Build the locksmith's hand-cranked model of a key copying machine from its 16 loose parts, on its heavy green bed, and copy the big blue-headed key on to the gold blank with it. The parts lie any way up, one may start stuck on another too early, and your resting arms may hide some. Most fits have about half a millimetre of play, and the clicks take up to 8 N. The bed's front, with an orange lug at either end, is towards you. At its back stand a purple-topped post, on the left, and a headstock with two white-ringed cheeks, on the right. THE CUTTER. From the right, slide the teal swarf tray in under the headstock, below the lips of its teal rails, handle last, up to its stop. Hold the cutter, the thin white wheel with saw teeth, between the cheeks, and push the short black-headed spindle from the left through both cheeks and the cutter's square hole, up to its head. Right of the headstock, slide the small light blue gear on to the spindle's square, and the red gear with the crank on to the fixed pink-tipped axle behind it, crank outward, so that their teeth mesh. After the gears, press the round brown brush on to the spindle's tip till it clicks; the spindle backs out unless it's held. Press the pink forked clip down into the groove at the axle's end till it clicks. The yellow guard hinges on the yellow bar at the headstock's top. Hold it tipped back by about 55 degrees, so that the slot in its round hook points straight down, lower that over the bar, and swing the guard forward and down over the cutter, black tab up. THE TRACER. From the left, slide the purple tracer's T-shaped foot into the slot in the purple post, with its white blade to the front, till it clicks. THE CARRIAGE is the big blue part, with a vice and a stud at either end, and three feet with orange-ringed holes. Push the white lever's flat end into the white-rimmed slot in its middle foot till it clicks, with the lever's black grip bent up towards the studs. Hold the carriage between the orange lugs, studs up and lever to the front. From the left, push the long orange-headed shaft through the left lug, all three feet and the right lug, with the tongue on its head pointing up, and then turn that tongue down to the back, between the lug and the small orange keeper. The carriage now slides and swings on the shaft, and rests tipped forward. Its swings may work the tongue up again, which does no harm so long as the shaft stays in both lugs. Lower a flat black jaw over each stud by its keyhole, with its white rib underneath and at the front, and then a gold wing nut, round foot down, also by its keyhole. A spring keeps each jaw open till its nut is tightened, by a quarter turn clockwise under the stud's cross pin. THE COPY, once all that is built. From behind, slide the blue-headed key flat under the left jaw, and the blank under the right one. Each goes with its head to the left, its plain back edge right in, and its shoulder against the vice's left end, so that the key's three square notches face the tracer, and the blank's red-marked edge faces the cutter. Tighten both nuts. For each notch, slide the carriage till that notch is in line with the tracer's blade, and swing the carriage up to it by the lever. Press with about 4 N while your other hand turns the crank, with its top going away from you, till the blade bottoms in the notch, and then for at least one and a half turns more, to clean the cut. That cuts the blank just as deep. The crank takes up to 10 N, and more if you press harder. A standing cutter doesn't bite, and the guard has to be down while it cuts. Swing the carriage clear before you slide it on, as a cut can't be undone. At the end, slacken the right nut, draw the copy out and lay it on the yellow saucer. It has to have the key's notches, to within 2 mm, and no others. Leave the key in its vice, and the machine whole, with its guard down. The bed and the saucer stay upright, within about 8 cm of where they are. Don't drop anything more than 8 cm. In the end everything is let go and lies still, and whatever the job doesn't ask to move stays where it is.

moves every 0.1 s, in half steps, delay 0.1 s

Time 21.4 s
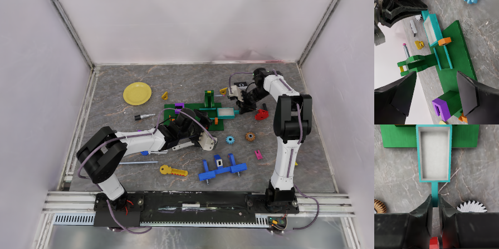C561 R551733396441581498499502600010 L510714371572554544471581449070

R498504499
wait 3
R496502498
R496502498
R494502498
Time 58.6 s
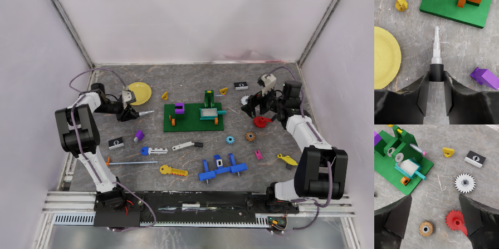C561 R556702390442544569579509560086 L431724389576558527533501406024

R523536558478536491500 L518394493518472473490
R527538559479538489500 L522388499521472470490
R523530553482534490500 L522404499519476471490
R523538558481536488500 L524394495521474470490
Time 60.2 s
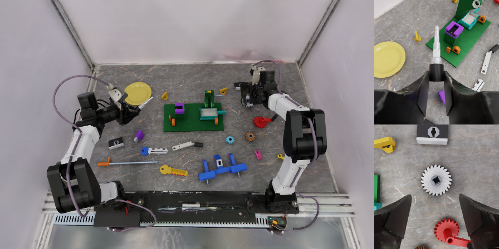C561 R566725410489572569599502513086 L438696378572533561565497424023

R495508526504504500500 L500470511513500501490
R495512528 L500470511513500501490
R495508528506502501500 L500470511513502501490
R494498530509502499500 L500472511513502501490
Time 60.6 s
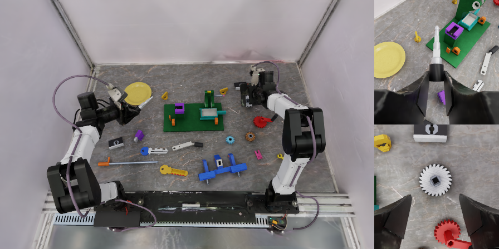C561 R566728410490573567599502512086 L438695378572532561565497424023

R495492528509502499500 L501476509510502502490
R495490528509502499500 L499480506508502501490
R495490526509502499500 L500484504
R495492526509502499500 L500486504
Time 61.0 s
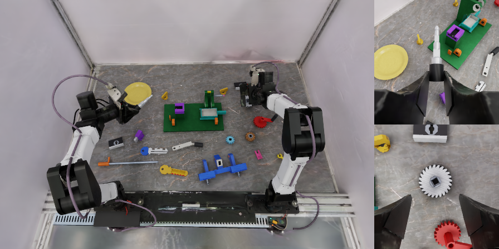C561 R566728410490573568599502512086 L438694379572531562565500424023

R495492526509502499500 L500488504
R495492522507502499500 L501492503
R496492516
R499492508
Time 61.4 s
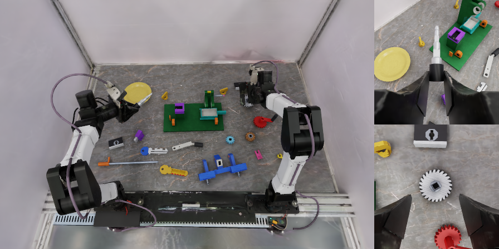C561 R565728412491571570599501512086 L438692379572530563565502424023

R501496503
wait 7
R500520504
R499534508500500500500
R499542513
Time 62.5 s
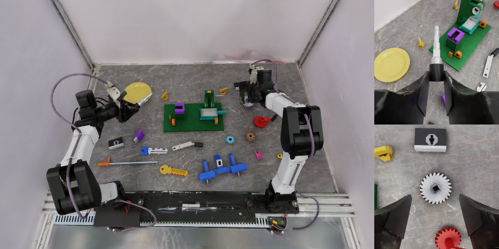C561 R565728414491570571599501512086 L438692379572530562565501424023

R499534508
R501526507
R499520506
R499524506
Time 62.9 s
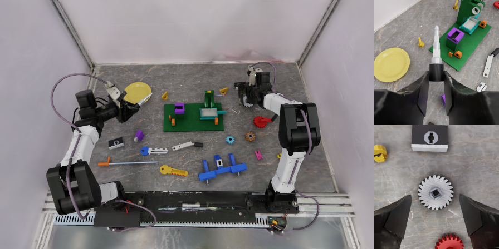C561 R565732415491570570599501512086 L438692379572530562565502424023

R499528502
R501528498
R501526498
R500526500
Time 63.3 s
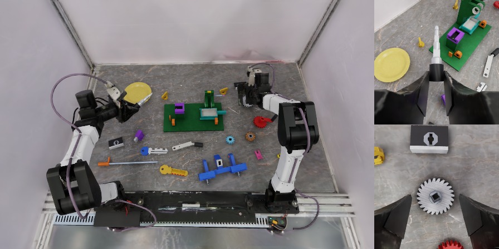C561 R565734417491570571599501512086 L438692379572530562565502424023

R499528497
R500524496
R501518494
R501514492
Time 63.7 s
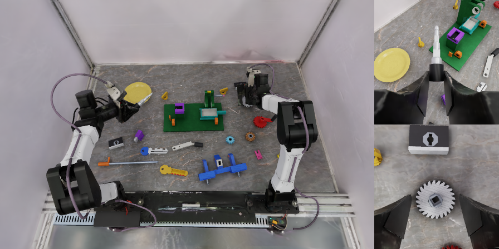C561 R565736417491570571599501512086 L438692379572530562565502424023

R501514492
R501514492
R501514492
R501512492
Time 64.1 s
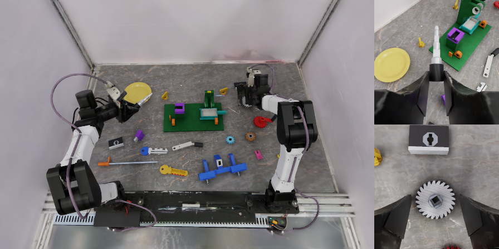C561 R565737417491570571599501512086 L438692379572530562565502424023

R500506496
hold
hold
R501502498500500500460
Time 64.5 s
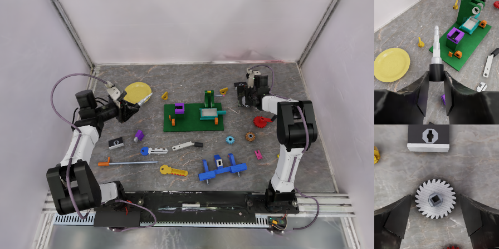C561 R565738417491570571599501511086 L438692379572530562565502424023

R501502498500500500460
R501502498500500500460
R499502497498500499460
R497502497498498499460
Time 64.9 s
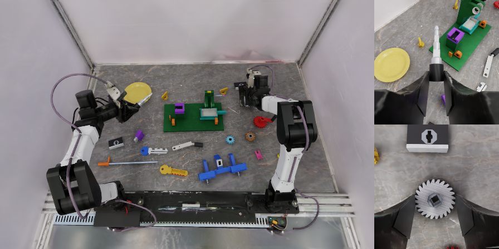C561 R565738417492570571599500511069 L438692379572530562565502424023

R497502497498498499460
R499502497
R499502497
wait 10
R501480492497500503490 L517506511502508505490
R502458486494502504490 L533512525504518510490
R500432485496504514490 L556518537508528517490
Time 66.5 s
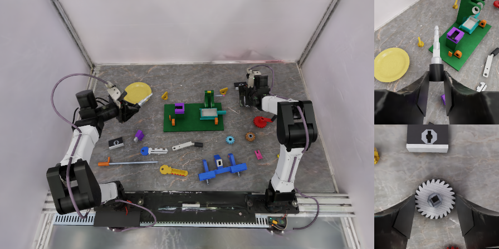C561 R565738417492570571599500511069 L440693379573530561563501423023

R495406485501508522490 L566512550513534521490
R493404497508508523490 L547498542516526518490
R493394512517512531490 L547502542518524519490
R494396519522516540490 L551508539517524520490
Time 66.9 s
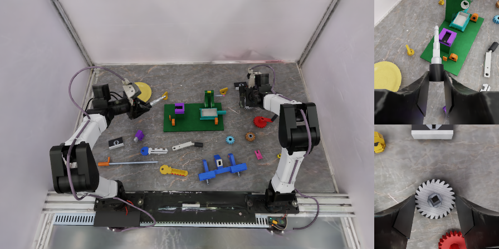C561 R564734411489575565599506510069 L450698384581535547549505413024

R498408521523516538490 L547508537516522518490
R495408517521518542490 L559512536516526518490
R491412511522516544490 L558516533516526518490
R491416511521514542490 L551512533515522517490
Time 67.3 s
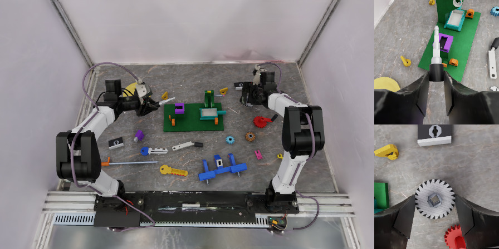C561 R563729411483572568598520504069 L459702387585538537535512407024

R493412512522514544490 L564518529515524515490
R492404514524514545490 L566522524515526515490
R491406516525514543490 L560518523515524515490
R491398511524514547490 L565522521515526515490
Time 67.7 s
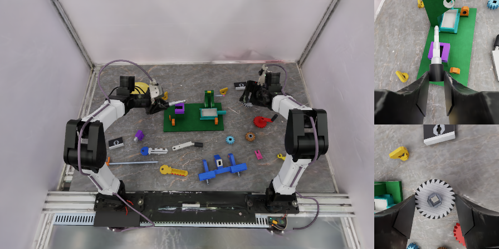C561 R562725408476568569593536497069 L469707390587542526520517404024

R490392509525514550490 L566524519518526514490
R493402510523512542490 L551516517515518511490
R491398507524512547490 L547512513513514510490
R485394505525510550490 L540504513512510507490
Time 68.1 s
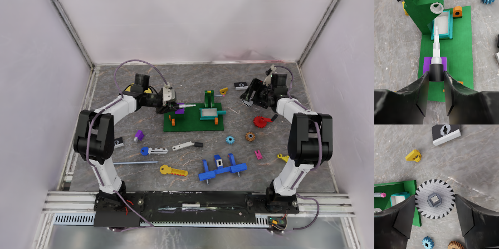C561 R560719407469563571585552491069 L479712390588546516506522403024

R468396497521510557490 L542492520511506505490
R454394496521510559490 L543492516509502504490
R432400497520508561490 L528490516507498503490
R415410496518506560490 L515490517506496502490
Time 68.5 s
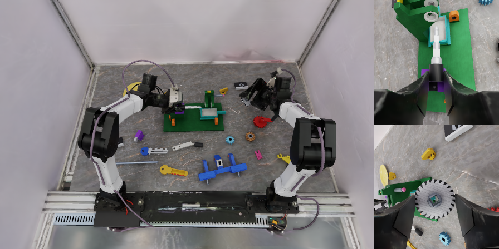C561 R557714404461555574571569486069 L485713390588547512500525403024

R426420501518504549490 L505490519504494502490
R417422495516502548490 L500490520504494502490
R420420494518502549490 L500490520504494502490
R431420494519502543490 L500490520504494502490
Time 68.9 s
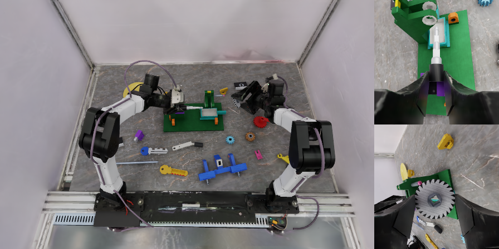C561 R545713400453549573554582481069 L487713390587547512500526403024

R425420488515500546490 L501490518502494501490
R423416482515500547490 L501492513
R435416485517500542490 L501494507
R432418476514498545490 L501494503
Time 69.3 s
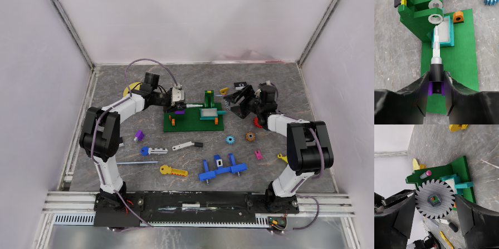C561 R534713396446543572539589476069 L486713392586548515502526404024

R432414471512498549490 L503496499
R445416477514500543490 L503496499
R443414469512498544490
R450412474512498542490
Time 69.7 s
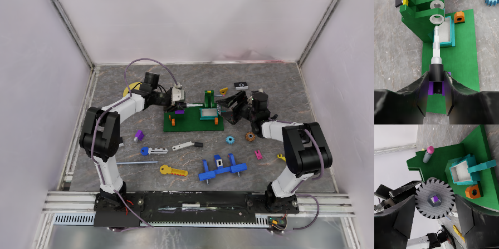C561 R525712390439538570525592471069 L486713392586548515503526404024

R453412472512498542490
R466416483516498535490
R468422484516496535490
R461426484516492533490
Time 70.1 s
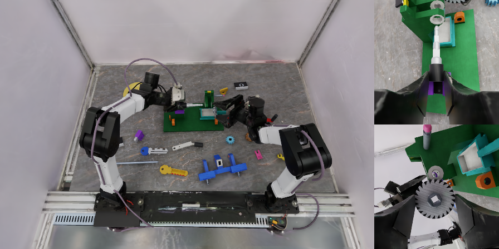C561 R521710386437533570512593467070 L487712392586548515503526404024

R457430479516488533490
R458432482516486529490
R462438488518486523490
R466444492520486519490
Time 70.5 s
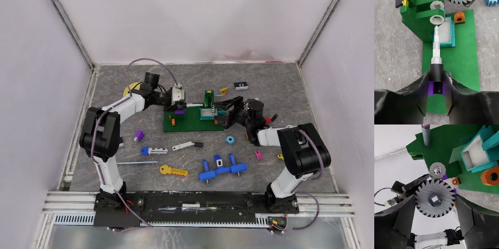C561 R519709386436530571504593465070 L487712392587548515502526404024

R470450498520486515490
R491462511517494511490
R498466519515498511490
R498458519517498511490
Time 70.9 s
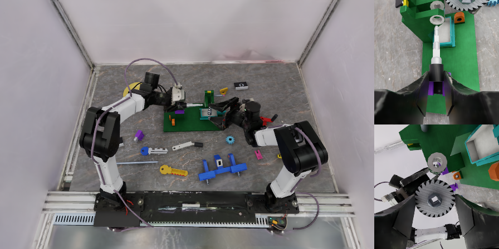C561 R515709383431528567504594465070 L487712392587548515502526404024

R498452519519500510490
R500446520521500511490
R500442520521500511490
R500444520519500510490
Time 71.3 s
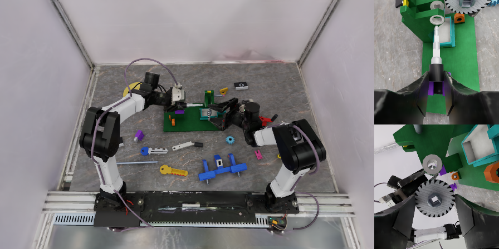C561 R514711383430528566504593465070 L487712392587548515502526404024

R501446518519500510490
R501450518518500510490
R502460512514500508490
R501474507511500505490
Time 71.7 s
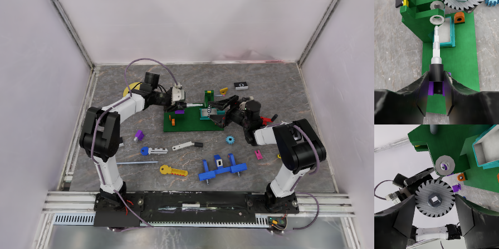C561 R514706385430522567501595470070 L487712392587548515502526404024

R499486502506500502490
R500494500
hold
hold
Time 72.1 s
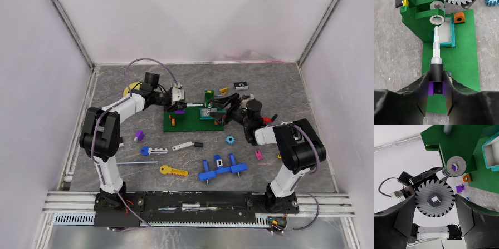C561 R514704386429518568499596473070 L487712392587548515502526404024

hold
R503502499499494502490
R503504499499488502490
R502506501500484504490
R501510503498482504490
